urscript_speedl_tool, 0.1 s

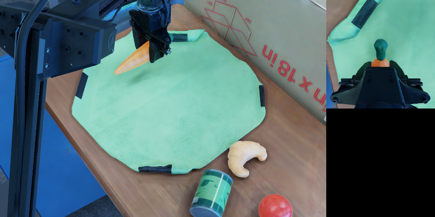R -22 544 526, -1 100 -2, 65 -1 -76, 26. Camera 590, 0 80 59, 100 0 0

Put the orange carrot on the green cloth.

speedl(in_tool([0.000, -0.013, 0.048, -0.01, -0.01, 0.11]), a=5)
rq_move(255)
